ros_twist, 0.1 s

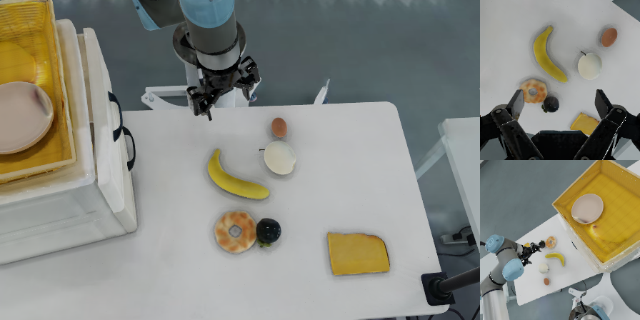R 393 255 294, -6 9 -99, -82 56 10, 88. Camera 830 466 999, -42 -17 -89, -42 91 3

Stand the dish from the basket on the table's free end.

twist: {linear: {x: 0.078, y: -0.158, z: 0.167}, angular: {x: 0.14, y: 0.18, z: -0.72}}
gripper: {position: 0.088}
